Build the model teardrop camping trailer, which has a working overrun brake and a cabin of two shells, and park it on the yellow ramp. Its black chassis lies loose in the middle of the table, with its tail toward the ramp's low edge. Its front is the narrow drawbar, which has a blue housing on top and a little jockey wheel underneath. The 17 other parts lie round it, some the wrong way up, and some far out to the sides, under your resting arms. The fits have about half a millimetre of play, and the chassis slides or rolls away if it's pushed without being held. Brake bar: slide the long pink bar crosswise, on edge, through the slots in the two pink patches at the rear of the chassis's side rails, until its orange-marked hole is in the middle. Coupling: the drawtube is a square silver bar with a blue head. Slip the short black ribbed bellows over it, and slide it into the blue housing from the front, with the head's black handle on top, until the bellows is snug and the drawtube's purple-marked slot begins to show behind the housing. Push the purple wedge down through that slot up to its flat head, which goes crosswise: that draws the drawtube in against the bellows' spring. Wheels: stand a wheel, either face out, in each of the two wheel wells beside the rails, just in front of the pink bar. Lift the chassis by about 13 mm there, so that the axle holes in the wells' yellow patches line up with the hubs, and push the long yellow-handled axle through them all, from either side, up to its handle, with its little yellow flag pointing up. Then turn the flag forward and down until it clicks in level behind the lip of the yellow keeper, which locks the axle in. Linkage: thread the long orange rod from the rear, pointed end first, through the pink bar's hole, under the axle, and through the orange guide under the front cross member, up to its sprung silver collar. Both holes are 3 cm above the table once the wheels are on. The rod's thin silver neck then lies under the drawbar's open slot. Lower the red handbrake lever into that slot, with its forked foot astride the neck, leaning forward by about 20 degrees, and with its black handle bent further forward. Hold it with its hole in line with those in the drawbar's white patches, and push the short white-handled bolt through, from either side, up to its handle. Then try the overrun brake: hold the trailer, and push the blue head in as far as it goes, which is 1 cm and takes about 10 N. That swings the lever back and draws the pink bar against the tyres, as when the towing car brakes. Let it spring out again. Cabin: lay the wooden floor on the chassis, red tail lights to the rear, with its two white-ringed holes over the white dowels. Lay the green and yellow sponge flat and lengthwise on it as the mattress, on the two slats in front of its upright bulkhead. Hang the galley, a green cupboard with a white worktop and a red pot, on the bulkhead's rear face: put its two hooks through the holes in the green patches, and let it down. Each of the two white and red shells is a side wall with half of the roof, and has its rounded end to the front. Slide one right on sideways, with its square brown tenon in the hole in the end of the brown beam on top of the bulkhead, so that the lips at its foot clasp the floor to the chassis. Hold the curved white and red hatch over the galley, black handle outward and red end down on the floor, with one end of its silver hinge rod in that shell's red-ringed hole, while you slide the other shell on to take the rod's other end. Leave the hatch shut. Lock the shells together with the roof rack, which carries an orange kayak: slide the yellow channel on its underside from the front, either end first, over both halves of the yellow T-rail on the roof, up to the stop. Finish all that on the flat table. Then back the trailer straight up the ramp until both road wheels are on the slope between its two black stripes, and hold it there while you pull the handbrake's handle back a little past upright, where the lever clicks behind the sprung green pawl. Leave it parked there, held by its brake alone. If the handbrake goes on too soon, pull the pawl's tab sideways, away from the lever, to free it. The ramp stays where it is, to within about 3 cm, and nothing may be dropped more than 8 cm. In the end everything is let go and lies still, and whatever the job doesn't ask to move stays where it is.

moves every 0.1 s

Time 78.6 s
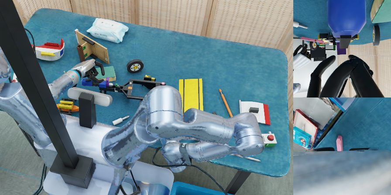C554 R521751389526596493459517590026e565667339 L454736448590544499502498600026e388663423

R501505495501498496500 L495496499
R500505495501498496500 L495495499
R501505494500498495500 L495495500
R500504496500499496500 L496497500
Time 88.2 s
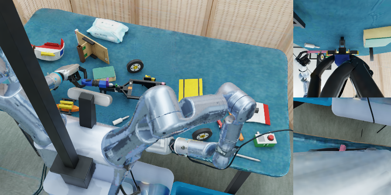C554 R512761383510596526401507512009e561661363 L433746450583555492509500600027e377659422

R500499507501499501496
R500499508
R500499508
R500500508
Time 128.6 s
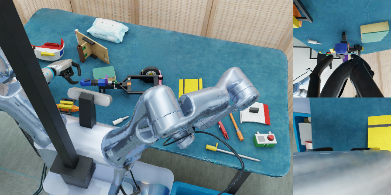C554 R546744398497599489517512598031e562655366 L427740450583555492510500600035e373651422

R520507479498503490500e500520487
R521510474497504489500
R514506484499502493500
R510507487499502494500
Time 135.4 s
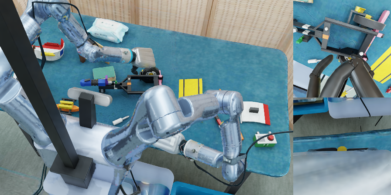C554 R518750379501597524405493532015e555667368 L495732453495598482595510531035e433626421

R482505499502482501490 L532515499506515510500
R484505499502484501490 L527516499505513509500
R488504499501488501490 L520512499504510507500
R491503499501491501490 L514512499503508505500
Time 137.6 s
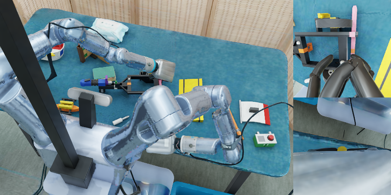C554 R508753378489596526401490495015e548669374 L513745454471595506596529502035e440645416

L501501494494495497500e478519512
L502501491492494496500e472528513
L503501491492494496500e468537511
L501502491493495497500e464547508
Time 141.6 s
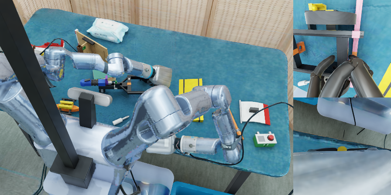C554 R508753378489596526401490495015e548669374 L511754452474596498596526504028e425673413

L500501500500500500474e502494503
L500499502501501500474
L500499502501501500484
L501498502501500500484
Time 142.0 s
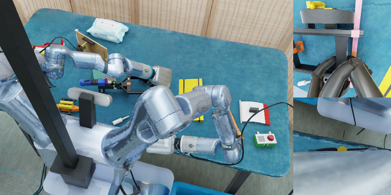C554 R508753378489596526401490495015e548669374 L511754452473596498596527504020e425672414

L501498502501500500484
L501496501501501499490
L501494501501501497490
L500493502500500497490
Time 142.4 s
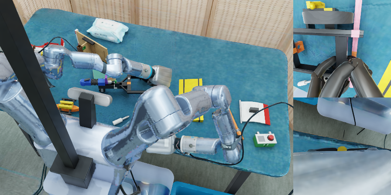C554 R508753378489596526401490495015e548669374 L511753452475597499597525504020e424672414

L499493502500499497490
R500501503501501498490 L499493501500499497490
R499503505502501496490 L499495501e494497505
R500503508502502495490 L500495501501500498490e495495506
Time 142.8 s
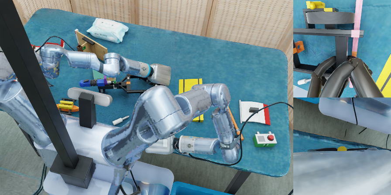C554 R508754379493596528400494495015e547669376 L511751452479598498598521505020e421672415

R500502506501501497490 L500496502
R500500503 L500498501
L499499502
hold
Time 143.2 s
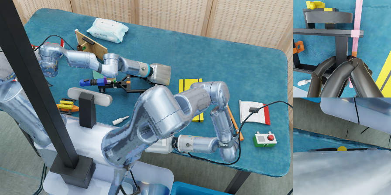C554 R507754380495596528400496496015e547668377 L511750452479598500598521504020e420672416

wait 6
R500501503
R499501506
R499501507501501500490
R498501506
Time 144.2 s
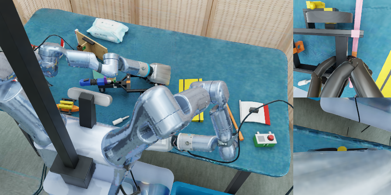C554 R507754382495596529400496497015e547668377 L511750452480598500598520504020e420672416

R498502506
R498501507
R499501505
R500501505
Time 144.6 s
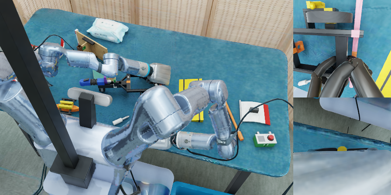C554 R507755384495596529400496497015e546668378 L510750452480598500598520504020e420672416

R499500506
R499500507
R499500507
R499500507
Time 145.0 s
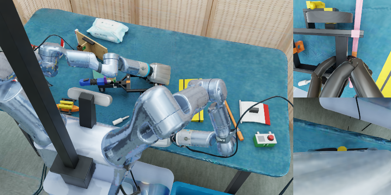C554 R507755387495596529400496497015e545667379 L510750452479598500598521504020e420672416

R499500507
R499500507
R499500507
R499500507
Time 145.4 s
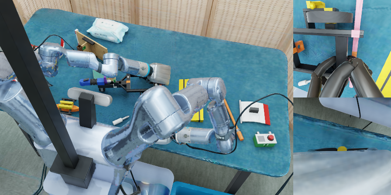C554 R507755390495596529400496497015e545667379 L510750452479598500598521504020e420672416

R499500507
R499500507
R499499507
R499499507
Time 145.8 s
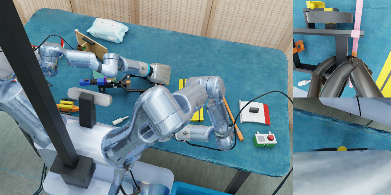C554 R507755392495596529400496497015e544666380 L510750452479598500598521504020e420672416

R499500507
R499500507
R499500507
R499500507
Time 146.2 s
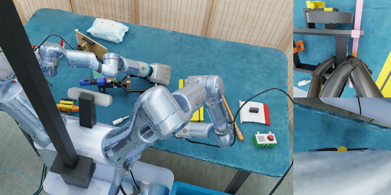C554 R506755395495596529400496497015e544666381 L510750452480598500598520504020e420672416

R499500507
R499500507
R499500507
R499500507
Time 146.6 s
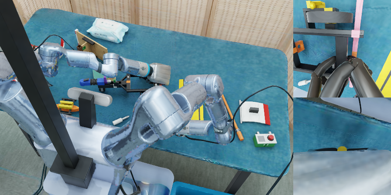C554 R506755398495596529400496497015e543666381 L510750452480598500598520504020e420672416

R499500507
R499500507
R499500507
R499500507
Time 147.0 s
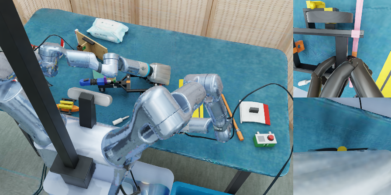C554 R506755400495596529400496497015e543666382 L510750452479598500598520504020e420672416

R499500507
R499500507
R499500507
R499499507
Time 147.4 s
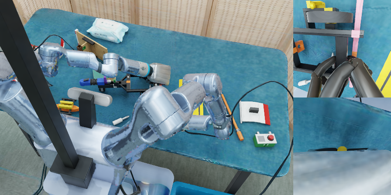C554 R506755403495596529400496497015e542666382 L510750452479598500598520504020e420672416

R499499507
R499500507
R499500507
R499500507
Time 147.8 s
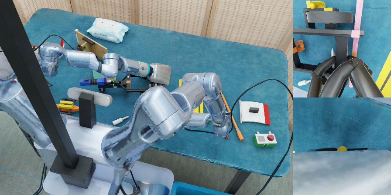C554 R506755405495596529400496497015e542665383 L510750452480598500598520504020e420672416

R499500508
R499500507
R499500506
R499500507
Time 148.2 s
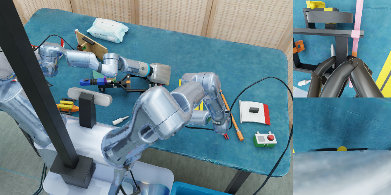C554 R506755408495596529400496497015e541666383 L510750452480598500598520504020e420672416

R499500508
R499500507
R499500507
R499500507
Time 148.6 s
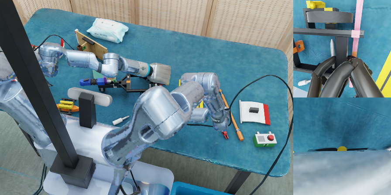C554 R506755411495596529400496497015e541666383 L510750452480598500598520504020e420672416

R499500507
R499500507
R499500507
R499500507
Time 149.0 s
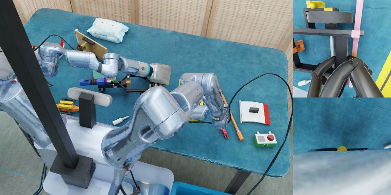C554 R506755413495596529400496497015e540666383 L510750452480598500598520504020e420672416

R499500507
R499500508
R499500508
R499500506
